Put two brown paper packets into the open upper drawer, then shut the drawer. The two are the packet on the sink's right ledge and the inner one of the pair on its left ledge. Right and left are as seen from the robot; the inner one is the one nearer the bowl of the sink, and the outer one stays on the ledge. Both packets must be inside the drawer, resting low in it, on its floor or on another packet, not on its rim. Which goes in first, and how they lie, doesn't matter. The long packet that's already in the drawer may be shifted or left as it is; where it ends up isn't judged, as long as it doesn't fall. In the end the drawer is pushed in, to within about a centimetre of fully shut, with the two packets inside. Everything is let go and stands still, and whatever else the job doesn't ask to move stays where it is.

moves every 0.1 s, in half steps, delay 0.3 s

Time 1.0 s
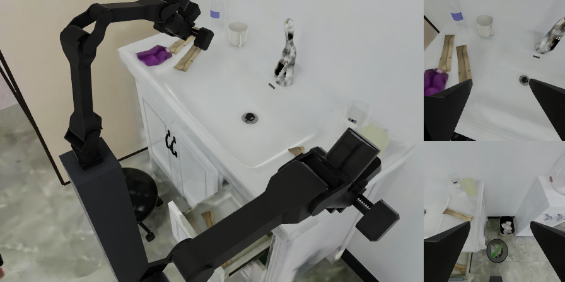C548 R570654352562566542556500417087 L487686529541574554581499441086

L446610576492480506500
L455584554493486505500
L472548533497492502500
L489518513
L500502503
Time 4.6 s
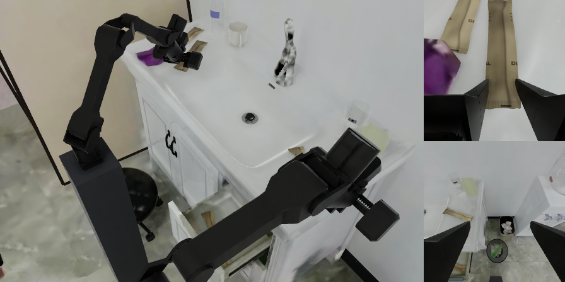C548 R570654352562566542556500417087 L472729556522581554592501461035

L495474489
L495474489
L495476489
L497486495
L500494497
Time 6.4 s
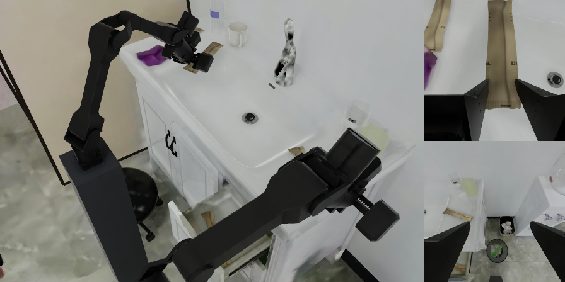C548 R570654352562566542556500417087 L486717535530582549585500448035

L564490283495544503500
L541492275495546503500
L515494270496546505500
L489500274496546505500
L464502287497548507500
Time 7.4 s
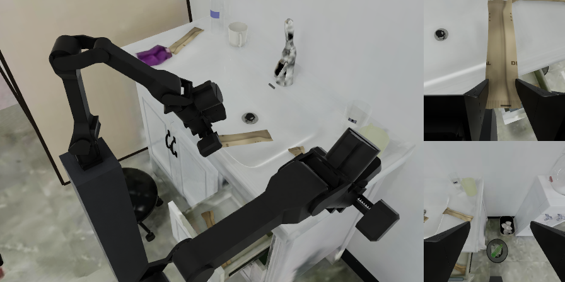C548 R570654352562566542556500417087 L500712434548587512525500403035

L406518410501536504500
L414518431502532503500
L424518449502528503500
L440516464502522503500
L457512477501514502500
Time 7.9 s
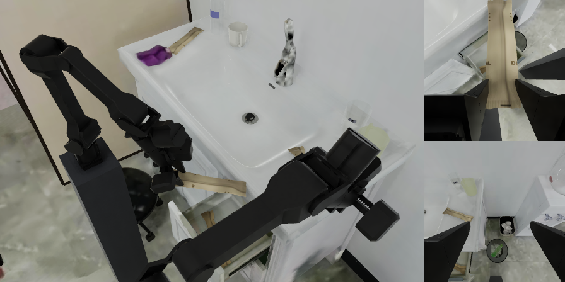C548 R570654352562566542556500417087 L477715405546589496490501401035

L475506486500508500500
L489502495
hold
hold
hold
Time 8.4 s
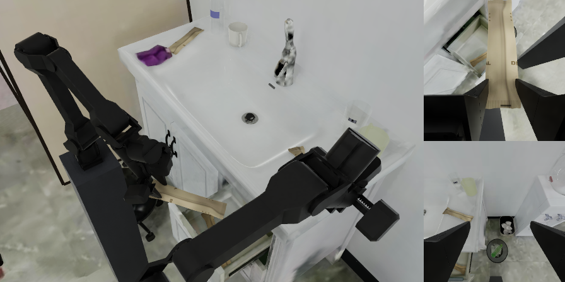C548 R570654352562566542556500417087 L466718398544589490476501403035

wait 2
L503502500
L512508499500500503500
L524516495501498504500
L535524494
L544534496502498503500
L553544499502496506500
L559554500503494508500
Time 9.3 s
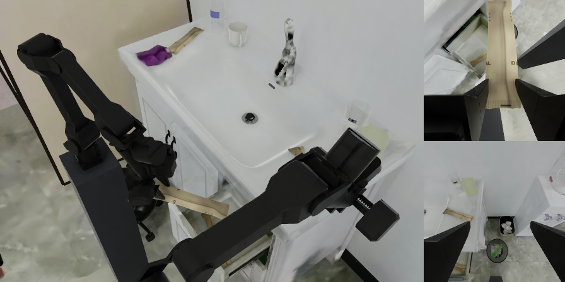C548 R570654352562566542556500417087 L469720398542590491477501403035

L560566504503496508500
L560578509500496507500
L558586515500496507500
L551590520500494507500
L543592523500494507500
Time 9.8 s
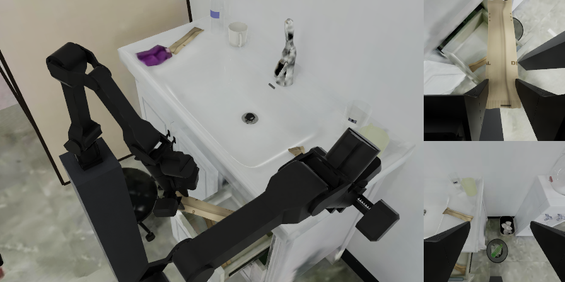C548 R570654352562566542556500417087 L482734398537593494481502402035

L535594524500496507500
L526588526499496506500
L519580526499496506500
L512568523
L507550517
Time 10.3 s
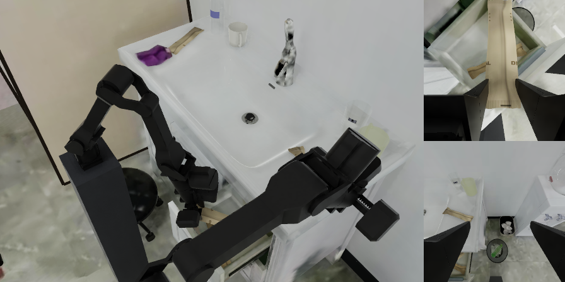C548 R570654352562566542556500417087 L492756404531595496485501401035

L503530510500500503500
L501512504
hold
hold
hold
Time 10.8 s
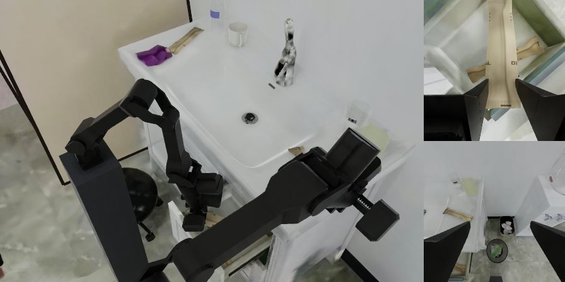C548 R570654352562566542556500417087 L494769408529596496487500401035

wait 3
L506512501499502498500
L511522505
L513526508499506498500
L516524508499506498500
L515522507499506498500
L512516503
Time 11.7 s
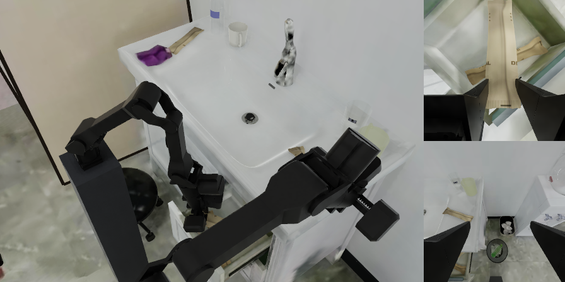C548 R570654352562566542556500417087 L495772409529596495485499401035

L511514505500504500500
L509514506500504500500
L507510503499502498526
L503502500499500498526
L502500499500500500517
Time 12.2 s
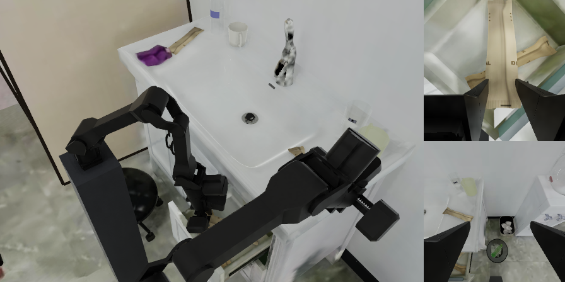C548 R570654352562566542556500417087 L497777410529596493481498402035

hold
hold
hold
hold
hold
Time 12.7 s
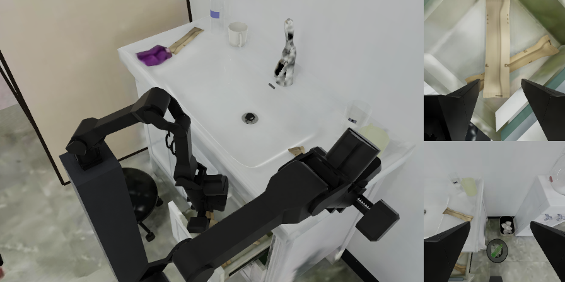C548 R570654352562566542556500417087 L498778411529596492480498402061

L496488498500498500500
L491478494501496502500
L487474495503494500500
L485474496503492500500
L485474496501492502500
L488474497501494502500
L490478497501494502500
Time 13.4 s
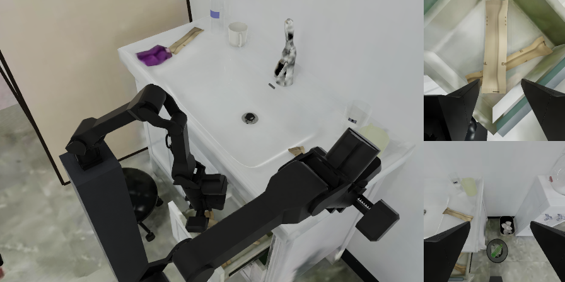C548 R570654352562566542556500417087 L496774409529596494483499401061

L494488499
L496498501
hold
hold
hold
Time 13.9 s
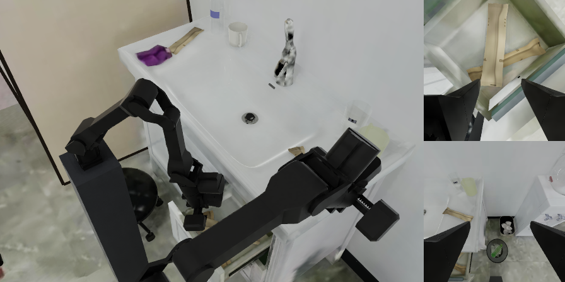C548 R570654352562566542556500417087 L494769408528596496487500401061

L498496501
L502482503
L507462507500500497500
L511444512498498494500
L508430519498496494500
L505416521500496493500
L500404524499496491500
L494398529499496491500
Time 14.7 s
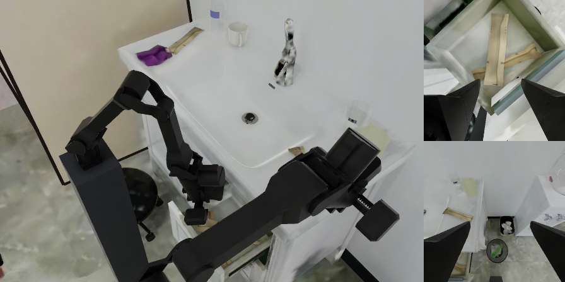C548 R570654352562566542556500417087 L496761410530595496489500401061

L484396533499496491500
L476396535499494488500
L465400537499494488500
L457404536500494490500
L450412533500494490500
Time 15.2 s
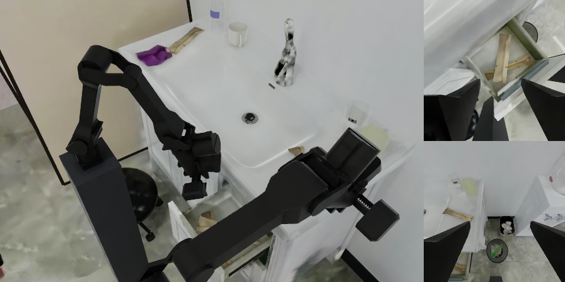C548 R570654352562566542556500417087 L495736417538593497493500400061

L446422531500494490500
L443434531500494490500
L443444526500496490500
L445454522501496492500
L450464519500496493500
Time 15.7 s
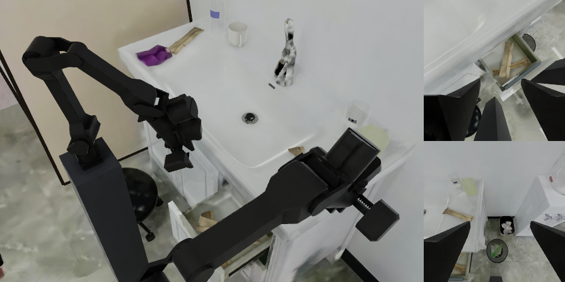C548 R570654352562566542556500417087 L484714425547588499498500400061

L454472515500496493500
L462480512501498494500
L473486507
L485492503500498497500
L494498502
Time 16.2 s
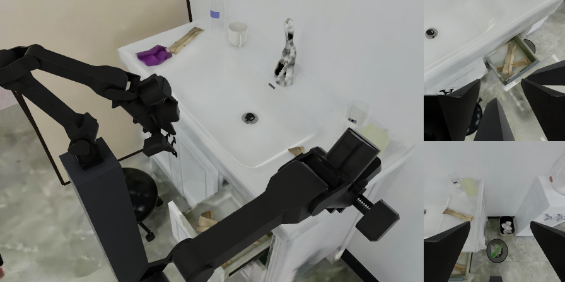C548 R570654352562566542556500417087 L472704430553585501502500400061

hold
hold
hold
hold
R502502503498498501500
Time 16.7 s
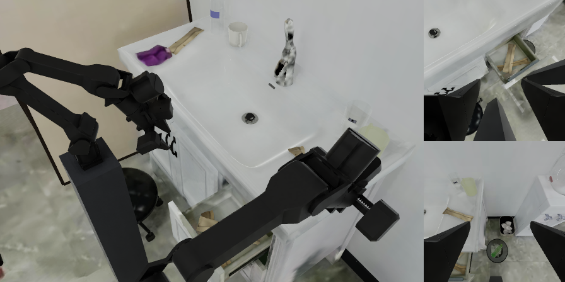C548 R570654352562566542556500417087 L469703431554584501502500400061

R507508517496492501500
R516516536490484503500
R523526553485474503500
R529534565482466503500
R531548578481460504500
R531562591479456505500
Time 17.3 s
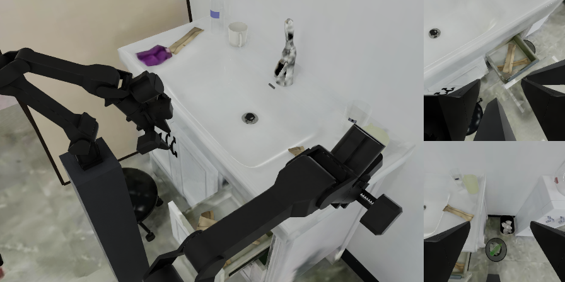C548 R572657357558569543562497421087 L469703431554584501502500400061

R530576597477452506500
R528588601479448505500
R522600603481446504500
R512610600483446504500
R505616593486446505500
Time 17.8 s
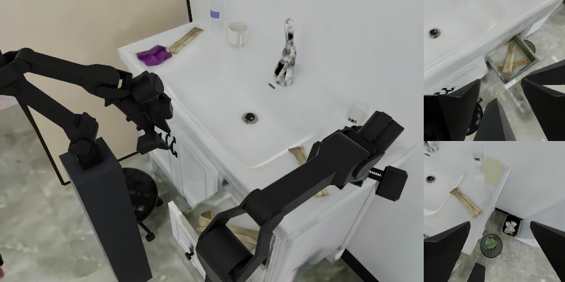C548 R580672378537579548586490451087 L469703431554584501502500400061

R497618586489448505500
R491614577491452504500
R486608566492456503500
R484598553495462503500
R482582540498470504500
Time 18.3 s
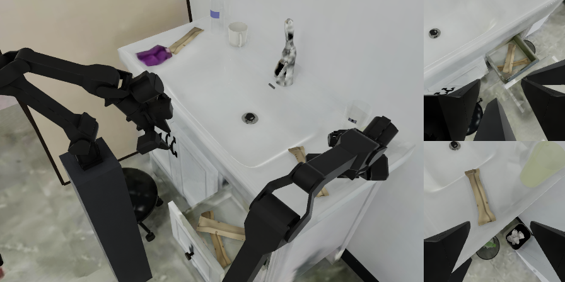C548 R581701401509587549600492496087 L469703431554584501502500400061

R487560526500478503500
R492536516500486503500
R497514507500494500500
hold
hold
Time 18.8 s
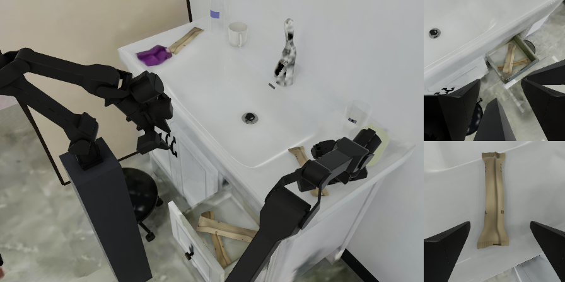C548 R577722411493588547597496523087 L469703431554584501502500400061

hold
hold
R495508496500502500494
R489518491500506500494
R490516493500506500488
R496516498500502500488
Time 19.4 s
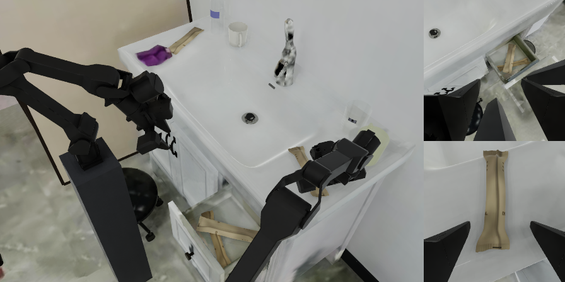C548 R577723411492588547597496525084 L469703431554584501502500400061

R502516499500500500492
R502518499500500500505
R499516498
R499508498500500500488
R500502500500500500494
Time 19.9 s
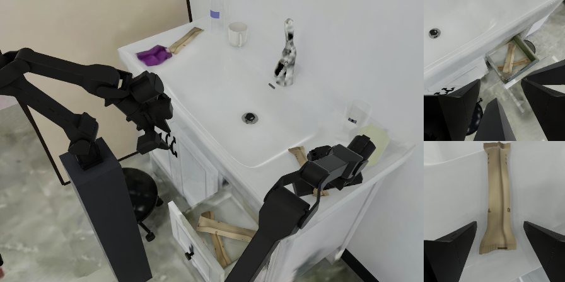C548 R576727410493588547598496522066 L469703431554584501502500400061

R500502500500500500488
R501500502500500500488
R500500500500500500488
R500500500500500500488
R499500498500500500488
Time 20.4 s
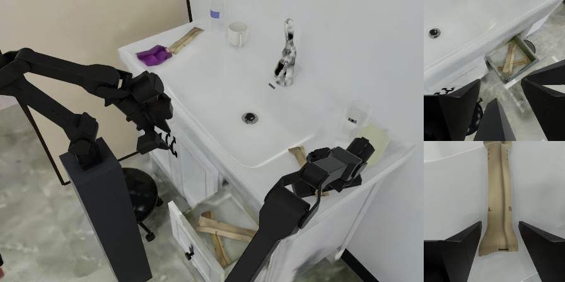C548 R576728410494588547597496522043 L469703431554584501502500400061

R500500500500500500488
R500502500500500500488
R500500500500500500494
R500500500500500500488
R500500500500500500494
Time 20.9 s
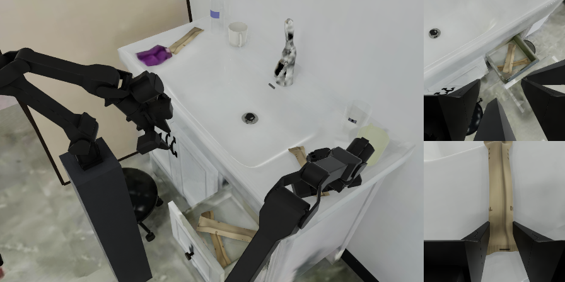C548 R576728410493588547597496522028 L469703431554584501502500400061

R500500500500500500494
R498488497500500500494
R494478492500500500504
R493472490
R491472491
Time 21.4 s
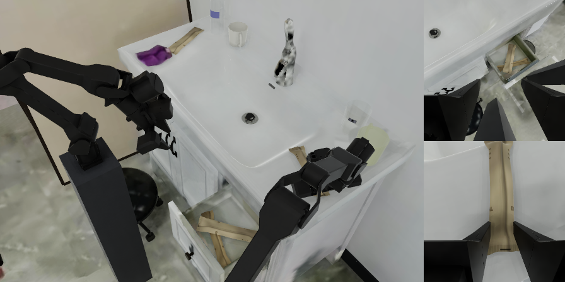C548 R576728410493588547597496522027 L469703431554584501502500400061

R491472491
R493472490
R494474492
R497484495
R499496498
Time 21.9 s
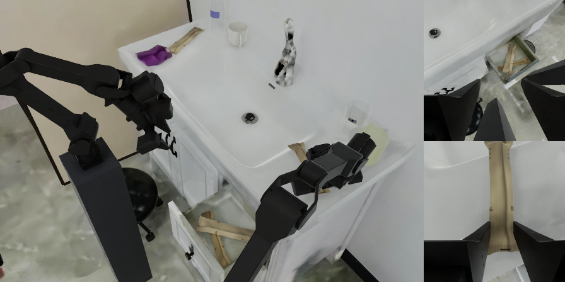C548 R574721408494588547597496522027 L469703431554584501502500400061

hold
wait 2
R491498501
R469494505497502502500
R438490510495502503500
R406486513493504505500
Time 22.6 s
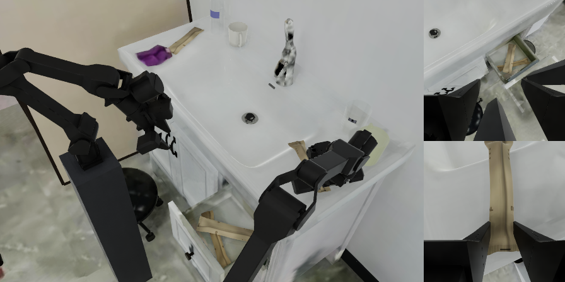C548 R573719407494588547597496522027 L469703431554584501502500400061

R380486507492504506500
R360486497489506505500
R349486485490508503500
R341492471490508503500
R340496452491508501500
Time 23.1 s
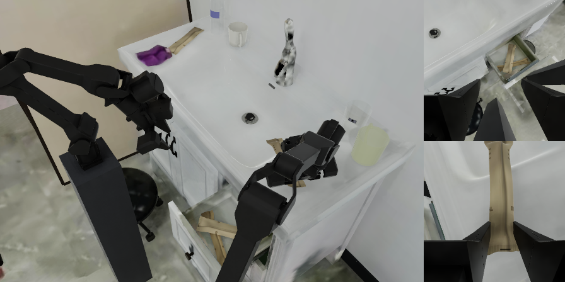C548 R552715409492591542598499520027 L469703431554584501502500400061

R350500435491508501500
R365506424493510500500
R381512416494510499500
R398516413499508498500
R415518416499508498500
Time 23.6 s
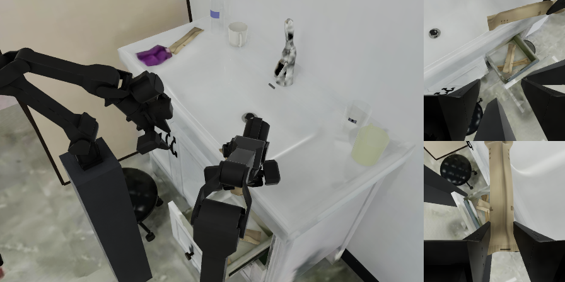C548 R514713398494594534599501514027 L469703431554584501502500400061

R437520425500508500500
R455520437500506500500
R471516452502506499500
R485508472
R495504489
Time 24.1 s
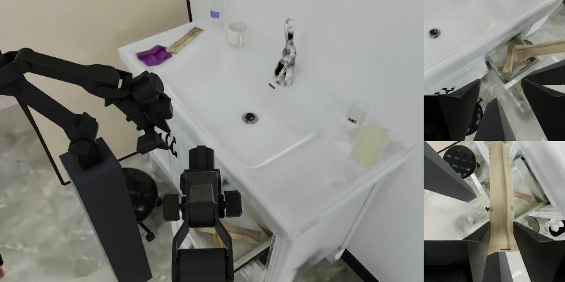C548 R493716377499594533600499506027 L469703431554584501502500400061

R499500498
hold
hold
hold
hold
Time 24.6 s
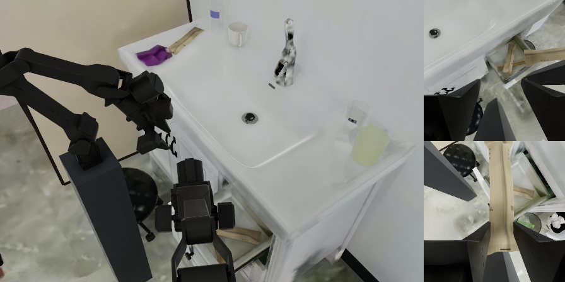C548 R490718372500594534600498504027 L469703431554584501502500400061

R502502503
R506512515498504501500
R510526527496506501500
R515540541496508501500
R519554550496510501500
R523572553496514501500
R527584552493514500500
R532596548493514500500
R535604542493516500500
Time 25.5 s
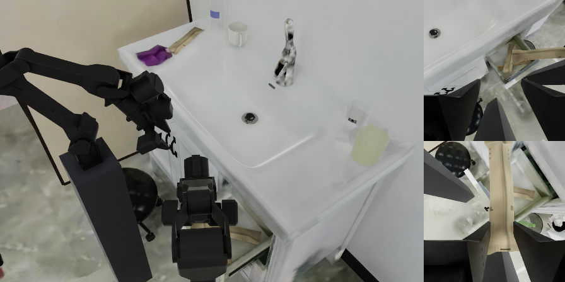C548 R493727381502595530600499498027 L469703431554584501502500400061

R535608529494516502500
R534606520496514501500
R530598511496512501500
R525584504496510501500
R518564502496508501500
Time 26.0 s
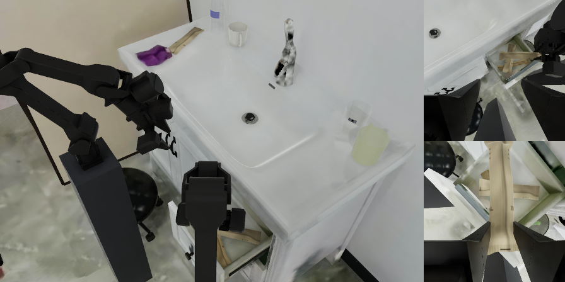C548 R501752390505597524599499485027 L469703431554584501502500400061

R510538500
R503514500
hold
hold
hold
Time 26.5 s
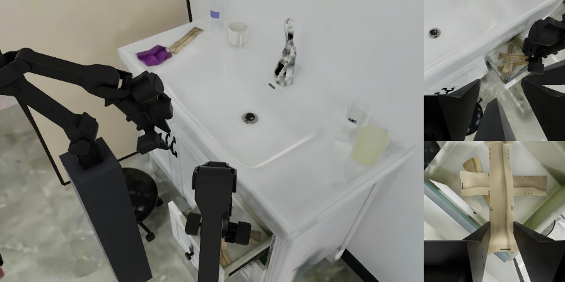C548 R505768390506598521598499479027 L469703431554584501502500400061

hold
R507510503
R512520506500502500500
R515526507
R516526508502504499500
R515526507
R512518506
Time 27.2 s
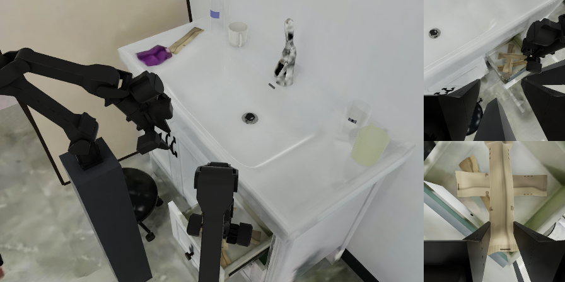C548 R507771391506598521597498478027 L469703431554584501502500400061

R509516506
R511516505
R507510503500502500530
R503504500500502500530
R498500501500500500520
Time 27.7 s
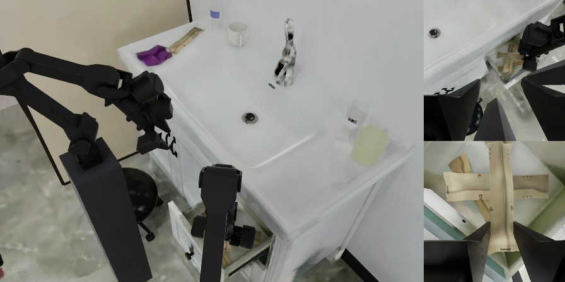C548 R510777392507598521597498476027 L469703431554584501502500400061

hold
hold
hold
hold
hold
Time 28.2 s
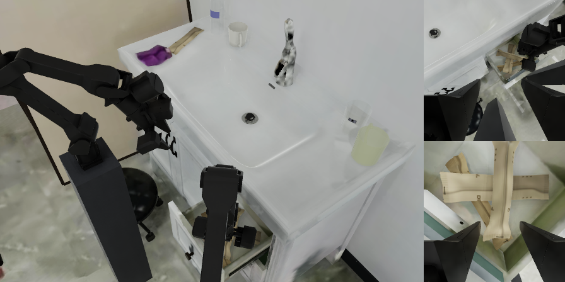C548 R510777392507598521597498476056 L469703431554584501502500400061

R498488497500502500500
R494478492
R494472492500504500500
R493472493500504500500
R493472493498504501500
R493472490500504503500
R494476492
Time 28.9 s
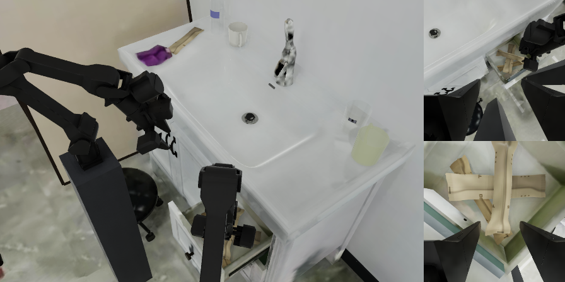C548 R509773391507598521597498475056 L469703431554584501502500400061

R497488495
R499496498
hold
hold
hold
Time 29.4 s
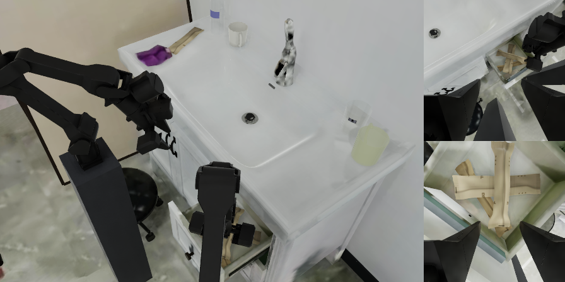C548 R508768390507598520596499472056 L469703431554584501502500400061

R490488493498504501500
R465462468495510503500
R441434434492518506500
R429420403487522507500
R434424390486522505500
R451440397490520503500
R473464428494514502500
